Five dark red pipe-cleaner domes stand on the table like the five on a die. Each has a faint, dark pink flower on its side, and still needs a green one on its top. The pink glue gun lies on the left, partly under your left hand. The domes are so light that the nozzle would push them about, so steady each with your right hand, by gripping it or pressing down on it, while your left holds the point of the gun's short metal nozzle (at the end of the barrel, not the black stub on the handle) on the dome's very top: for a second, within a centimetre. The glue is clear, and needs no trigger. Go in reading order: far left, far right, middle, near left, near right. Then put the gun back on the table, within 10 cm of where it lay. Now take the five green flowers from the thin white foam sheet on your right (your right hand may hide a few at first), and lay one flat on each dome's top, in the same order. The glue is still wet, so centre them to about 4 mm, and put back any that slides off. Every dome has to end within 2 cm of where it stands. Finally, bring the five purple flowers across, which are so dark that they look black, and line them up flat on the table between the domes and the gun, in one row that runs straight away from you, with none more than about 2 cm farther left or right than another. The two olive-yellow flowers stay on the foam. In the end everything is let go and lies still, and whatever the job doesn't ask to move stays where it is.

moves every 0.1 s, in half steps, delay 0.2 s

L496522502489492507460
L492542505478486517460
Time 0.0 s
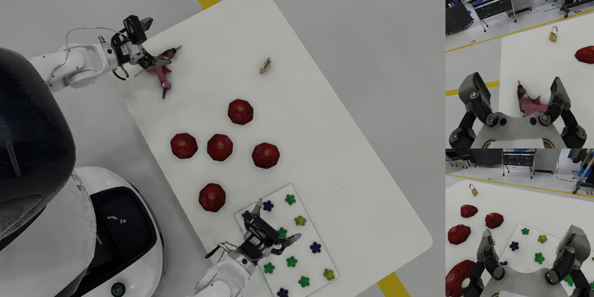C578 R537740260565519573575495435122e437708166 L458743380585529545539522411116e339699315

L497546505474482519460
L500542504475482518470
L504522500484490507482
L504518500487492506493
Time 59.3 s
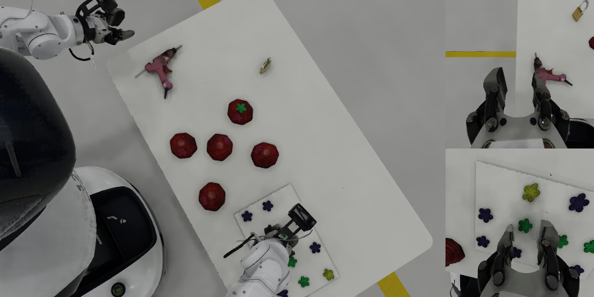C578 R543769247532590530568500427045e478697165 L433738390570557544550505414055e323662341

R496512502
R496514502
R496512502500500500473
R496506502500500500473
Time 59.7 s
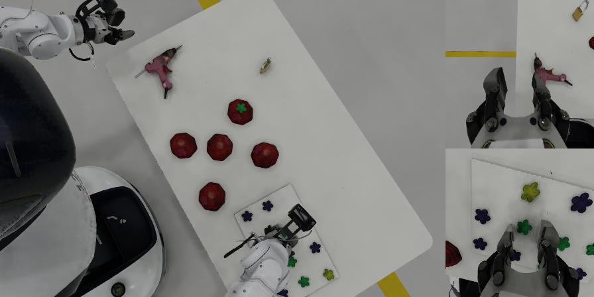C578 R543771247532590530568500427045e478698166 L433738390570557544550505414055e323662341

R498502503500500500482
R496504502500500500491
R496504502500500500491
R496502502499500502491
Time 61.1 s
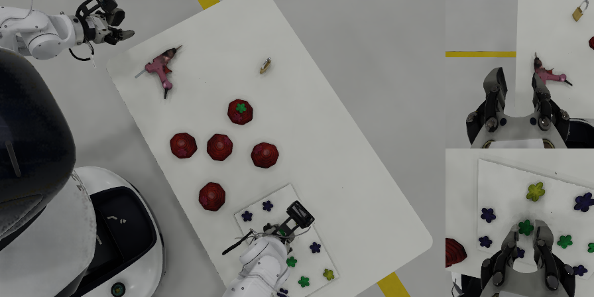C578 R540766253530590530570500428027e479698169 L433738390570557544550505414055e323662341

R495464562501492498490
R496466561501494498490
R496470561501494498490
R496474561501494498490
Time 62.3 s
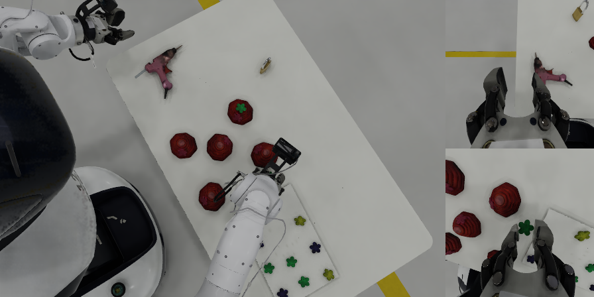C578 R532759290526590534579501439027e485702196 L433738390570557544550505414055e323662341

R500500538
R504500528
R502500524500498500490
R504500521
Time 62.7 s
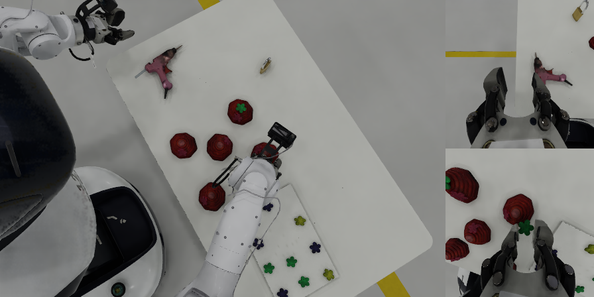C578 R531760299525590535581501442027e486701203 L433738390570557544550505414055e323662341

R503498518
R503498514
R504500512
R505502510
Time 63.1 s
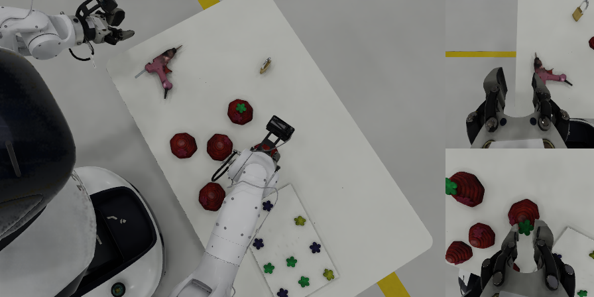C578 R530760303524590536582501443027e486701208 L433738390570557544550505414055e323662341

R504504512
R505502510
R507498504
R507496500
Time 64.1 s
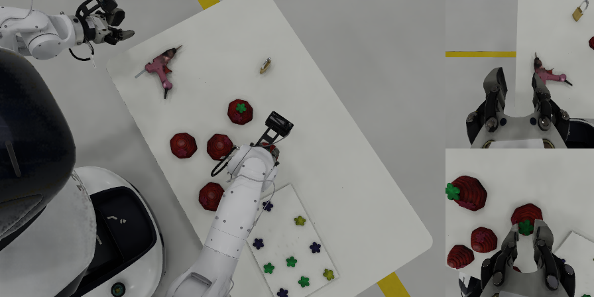C578 R530761305524590536582501442027e485701210 L433738390570557544550505414055e323662341

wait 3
R503504499
R503508499
R501508498
R497504501
R497502501498498499514
R497502501498498499513
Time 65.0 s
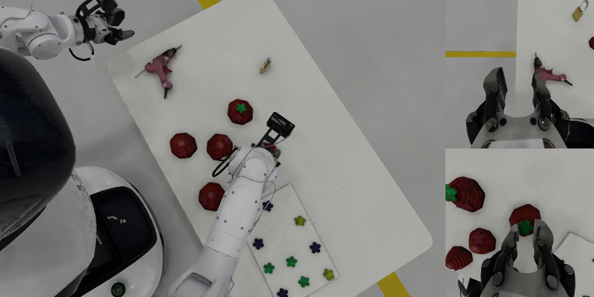C578 R531762305525590536582500442027e485701210 L433738390570557544550505414055e323662341

R495502501500500500509
R495502501
R496502502
hold
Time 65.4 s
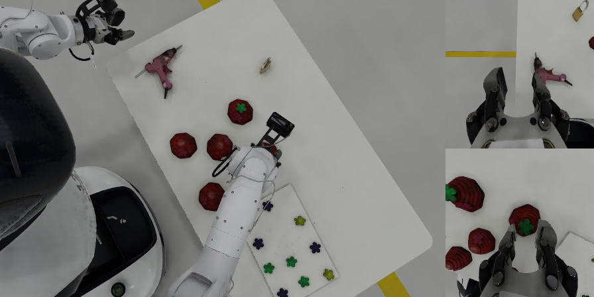C578 R531762305525590535582500442038e485701210 L433738390570557544550505414055e323662341

hold
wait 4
R501486498
R501472498
R512474472
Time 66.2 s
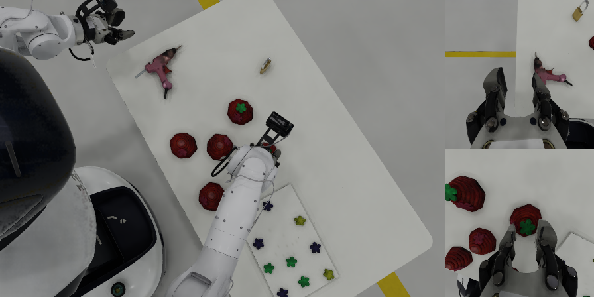C578 R530761305525590535582500442038e486701208 L433738390570557544550505414055e323662341

R521486443
R524496426500500500508
R518494432500500500508
R519494430500500500505
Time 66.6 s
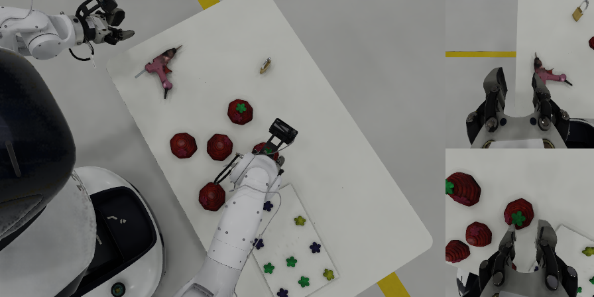C578 R533758296525590536582500443041e487701201 L433738390570557544550505414055e323662341

R519494430
R522494429
R522494434
R521494431
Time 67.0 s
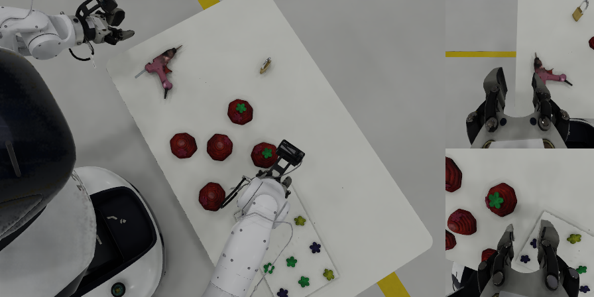C578 R538757280525590536582500443045e487700188 L433738390570557544550505414055e323662341

R522494429
R522496429
R521496431
R521498431
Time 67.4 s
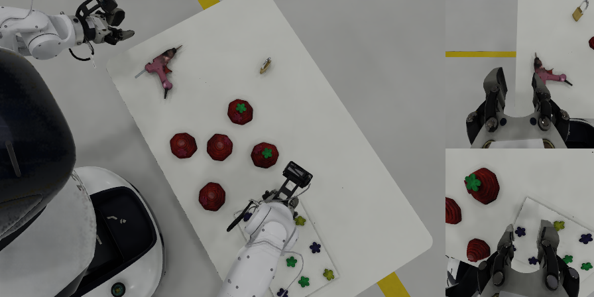C578 R541757268525590536582500443045e486697178 L433738390570557544550505414055e323662341

R521498431
R520502428
R522506429
R522510429
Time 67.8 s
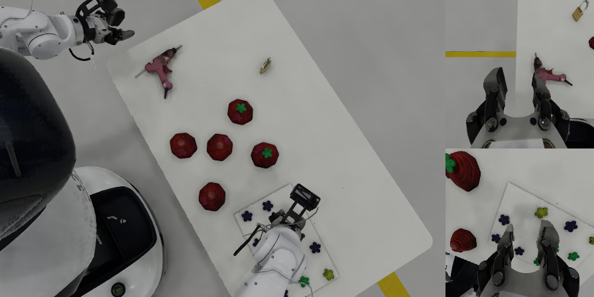C578 R545757254525590536582500443045e485693168 L433738390570557544550505414055e323662341

R522514429
R520518428
R520518428
R520520428
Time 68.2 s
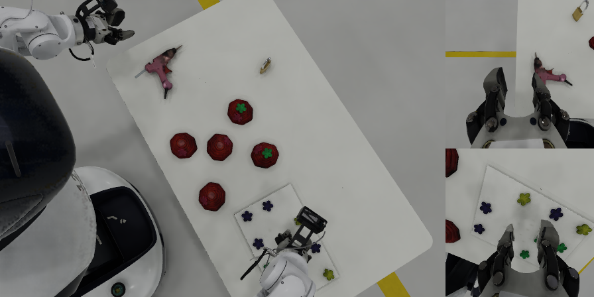C578 R549760241525590536582500443045e483689160 L433738390570557544550505414055e323662341

R520520428
R519520430
R519516439
R514512454
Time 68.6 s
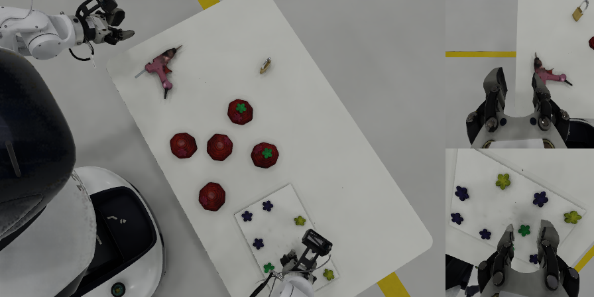C578 R554764226525590536582500443045e482685154 L433738390570557544550505414055e323662341

R511510462
R511508467
R509506470
R507504476
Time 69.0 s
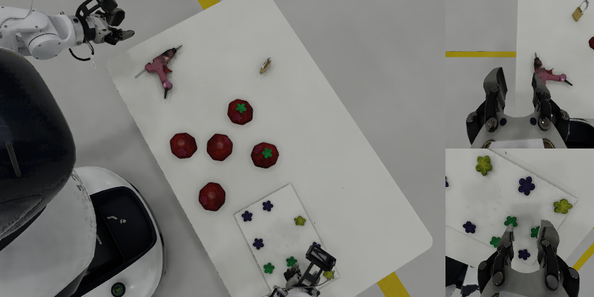C578 R555766220525590536582500443045e481683152 L433738390570557544550505414055e323662341

R507502481
R507502481
R506502483
R506502483
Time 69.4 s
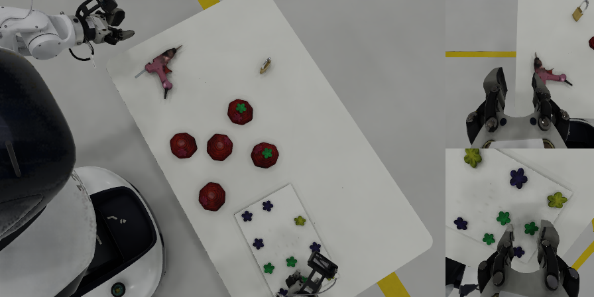C578 R556767216525590536582500443045e481683151 L433738390570557544550505414055e323662341

R506502483
R506500487
R504498493
R502498497
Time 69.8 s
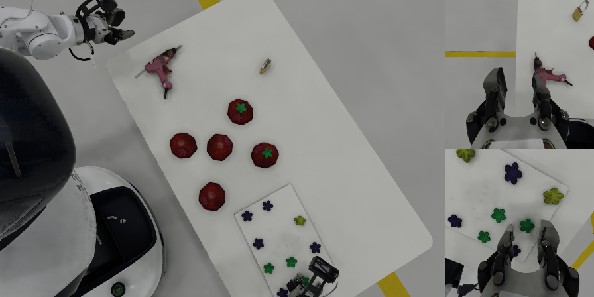C578 R557768214525590536582500443045e481682151 L433738390570557544550505414055e323662341

R502498497
R502498497
R502498497
hold
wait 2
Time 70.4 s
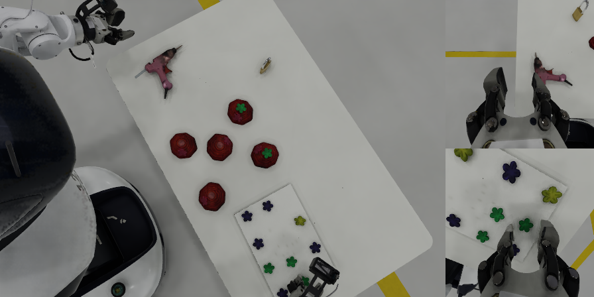C578 R557768213525590536582500443045e481682151 L433738390570557544550505414055e323662341

R500506500
R502512501
R501516503
R497512505
R498512503
R500514504
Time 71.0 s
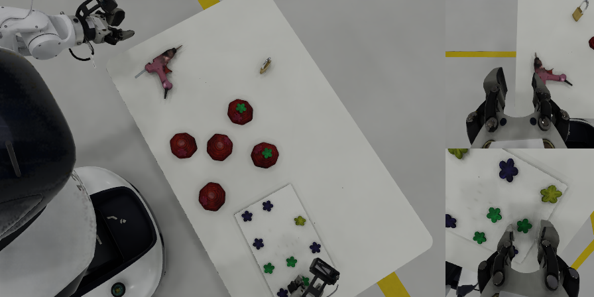C578 R558770213525590535582500443045e481683152 L433738390570557544550505414055e323662341

R498510503500500500473
R497504505500500500473
R497502505500500500482
R495502504500500500491
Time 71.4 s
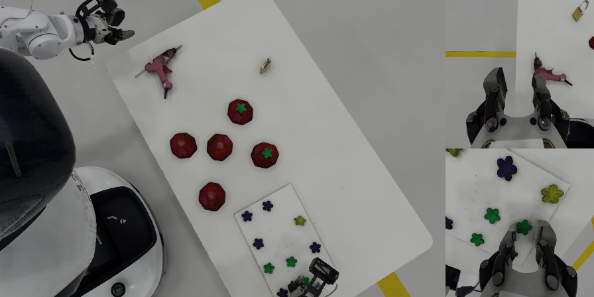C578 R558771213526590535582500442027e481684152 L433738390570557544550505414055e323662341

R495502504500500500491
R498502503502498501491
hold
hold
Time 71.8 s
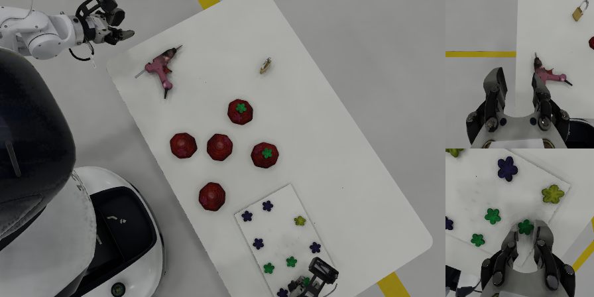C578 R558771213525590536582500443027e481684152 L433738390570557544550505414055e323662341

hold
hold
R497488501
R497474501
R486470522
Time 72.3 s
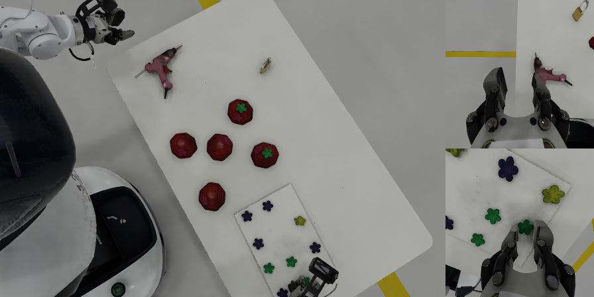C578 R557771214524590536582501443027e481683152 L433738390570557544550505414055e323662341

R477472545498498499490
R464476560
R464478563501494498490
R463480561501492498490
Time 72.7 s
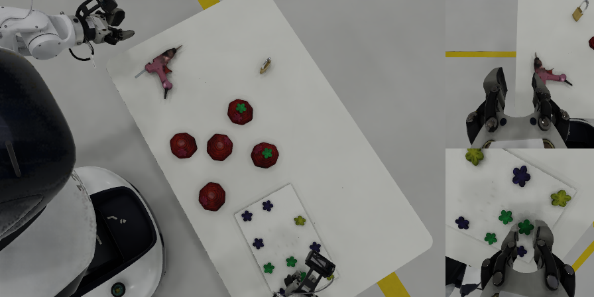C578 R552766222525590535582500443027e481683151 L433738390570557544550505414055e323662341

R462480559
R465478561502496501490
R466476564503494499490
R465478561501494498490
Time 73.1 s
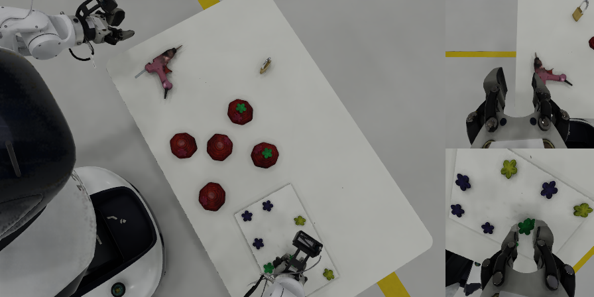C578 R545763232523590536584500445027e480685153 L433738390570557544550505414055e323662341

R464480560
R464482563501494498490
R464482563501494498490
R464486563
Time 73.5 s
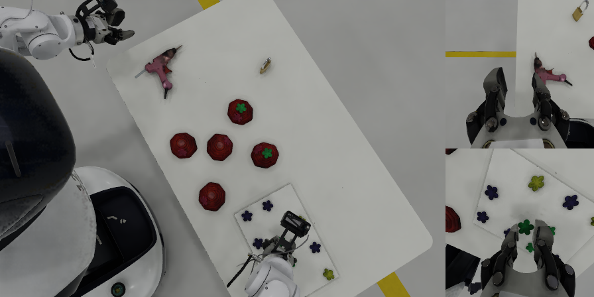C578 R536759246522590537586500448027e481690158 L433738390570557544550505414055e323662341

R464488563502494501490
R463490561502494501490
R466490559501496498490e496530537
R464494563e494530541
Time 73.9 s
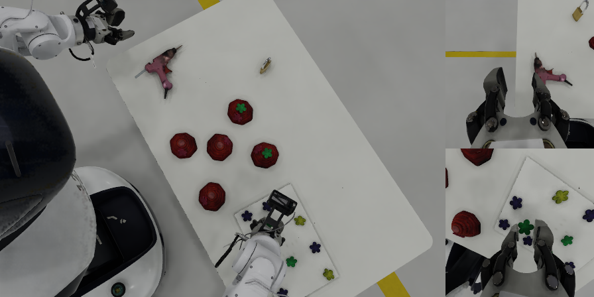C578 R530758257521590537587500450027e481694164 L433738390570557544550505414055e323662341

R464496563501496498490
R464496560500494500490
R464496560
R466498559501496498490
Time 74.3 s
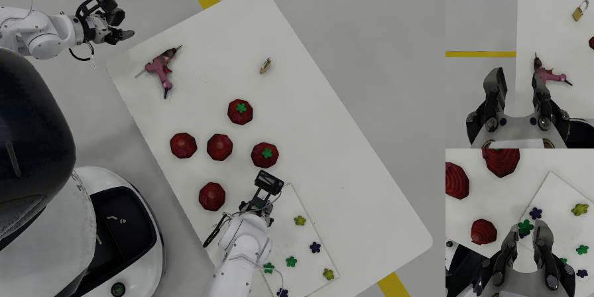C578 R521757269520590538588500453027e480699172 L433738390570557544550505414055e323662341

R465502558501494498490
R466502556
R466502556500496500490
R465502558
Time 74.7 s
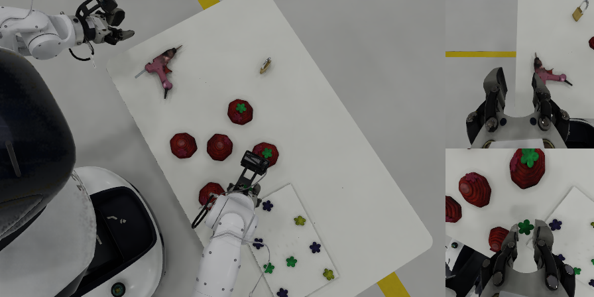C578 R514758281520590539589500455027e480703181 L433738390570557544550505414055e323662341

R466504556500496500490
R466504559500494500490e508502549
R467504557e508500552
R468502556498496499490
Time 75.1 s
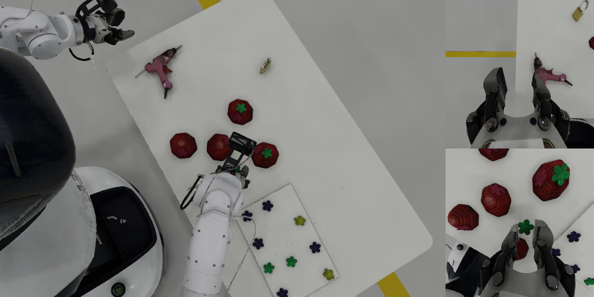C578 R506759294518590540591501458027e479706191 L433738390570557544550505414055e323662341

R472504546
R482504533
R486504527500498500490
R488504523
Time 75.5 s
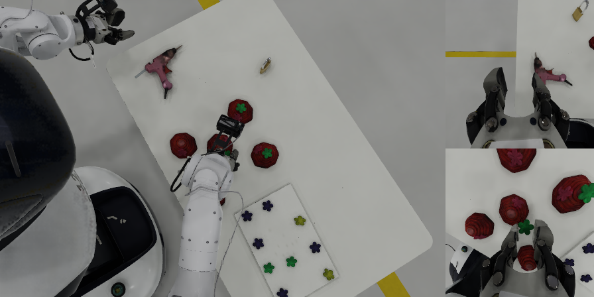C578 R499759304517590540592500460027e479706201 L433738390570557544550505414055e323662341

R492502521
R494502517
R496500514e512492512
R497502510e513492510
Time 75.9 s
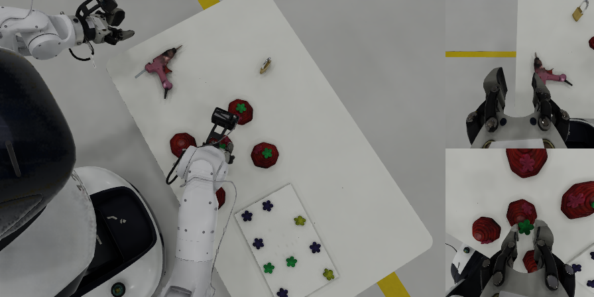C578 R496760309516590540592501460027e479706205 L433738390570557544550505414055e323662341

R500504507
R498508508
R498506511
R501502505
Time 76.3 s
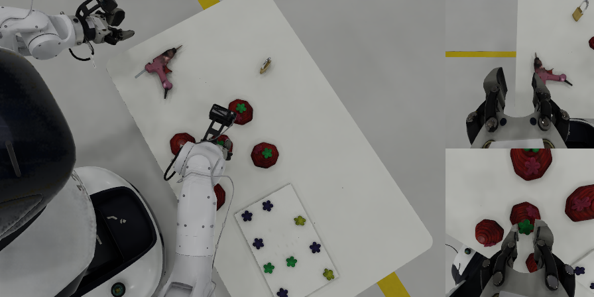C578 R495761311517590540592501461027e479706206 L433738390570557544550505414055e323662341

R504500500
R504498500
R504498500
hold
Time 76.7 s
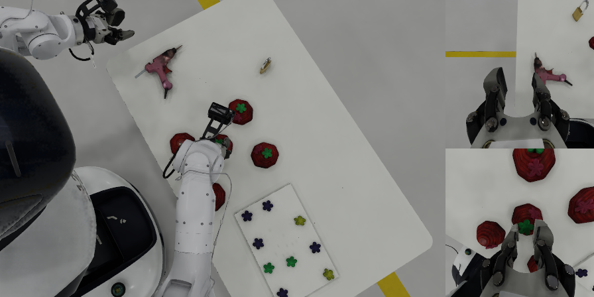C578 R495761311517590540592500460027e479706207 L433738390570557544550505414055e323662341

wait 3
R503504499
R503510499
R501508498
R498504499
R498500499500498500514
R498500499500498500512
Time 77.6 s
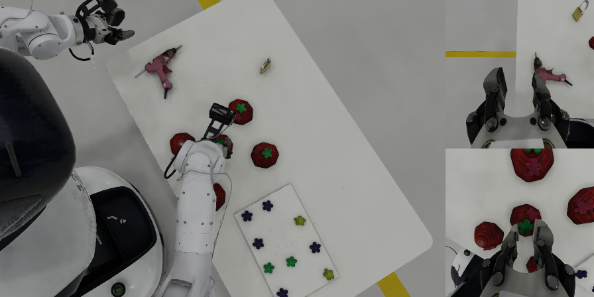C578 R495762311517590540592500461028e479706207 L433738390570557544550505414055e323662341

R500500500500500500509
hold
hold
hold
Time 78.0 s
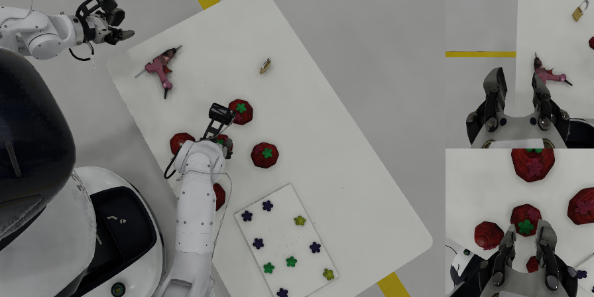C578 R495762311517590540592500461038e479706207 L433738390570557544550505414055e323662341

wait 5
R500486500
R500472500
R513476475
R525488447
R530496432500498500508
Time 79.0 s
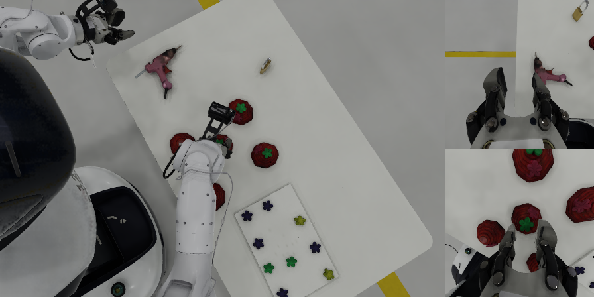C578 R496758309517590540592500461038e480705204 L433738390570557544550505414055e323662341

R524492437500496500508
R527492437500498500505
R525494436
R527494437e515478434
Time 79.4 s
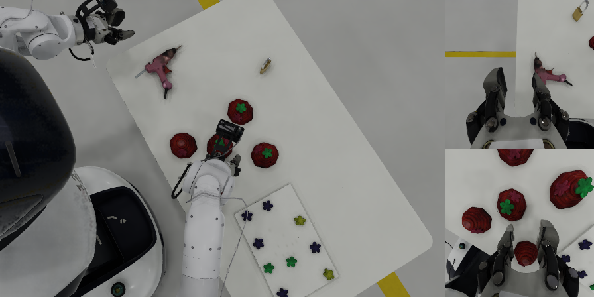C578 R503758294516590540593500462045e483703190 L433738390570557544550505414055e323662341

R527494437e513474436
R528494435501498498500
R525496436
R525496436
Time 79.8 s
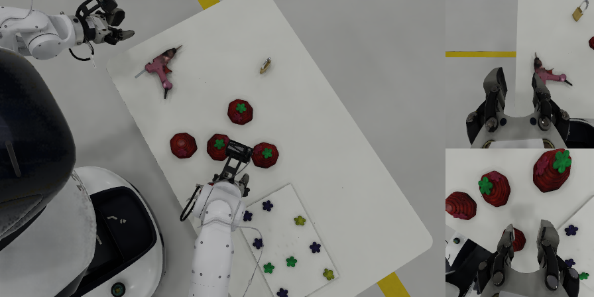C578 R508757280516590540593500463045e485698178 L433738390570557544550505414055e323662341

R527496437500498500500
R528498435
R528500435
R526504434500498500500
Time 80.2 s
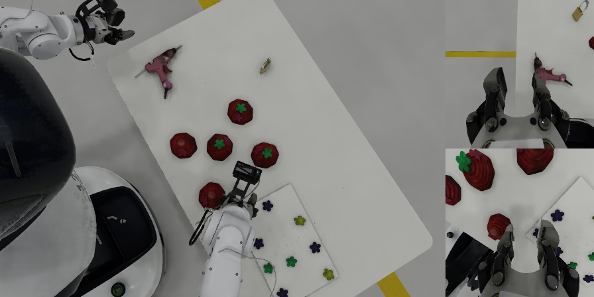C578 R514756267516590541593500464045e485692166 L433738390570557544550505414055e323662341

R528506435
R528512435
R528514435498498499500
R527520432
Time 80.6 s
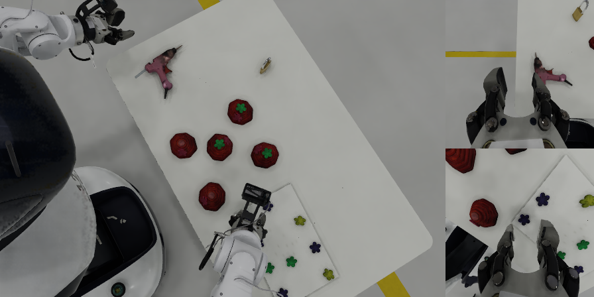C578 R519758254515590541594500465045e484685156 L433738390570557544550505414055e323662341

R529520433
R526522434
R527522432500498500500
R525522436
